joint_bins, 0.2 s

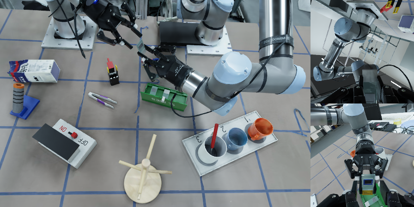R joints 92 -107 137 -162 -39 -18, 395 -21 330, 39 78 -49, 73 -58 -36, 45. L joints -92 -121 -85 -155 37 -21, 400 11 289, -62 -78 2, 73 -58 -36, 26. Camera 881 -1 772, -51 8 -86, 2 100 8

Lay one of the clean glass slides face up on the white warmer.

129 130 128 126 127 129 128 128 128 128 128 128 128 0
